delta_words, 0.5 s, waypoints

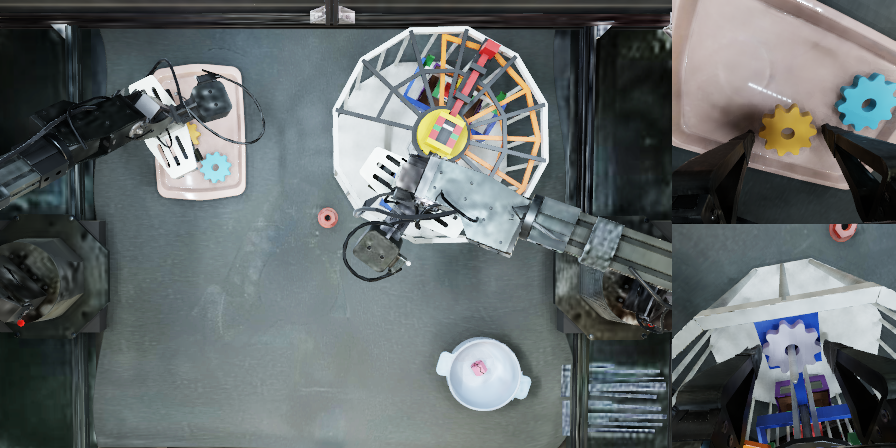R 110 768 23, -1 100 -4, -82 2 58, 52. L -248 878 121, 8 100 3, 43 0 -90, 60. Camera 897, 1 100 -3, 100 -1 0

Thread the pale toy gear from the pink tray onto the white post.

R tipaway 1 close 11 L up 2 tipaway 0 close 20
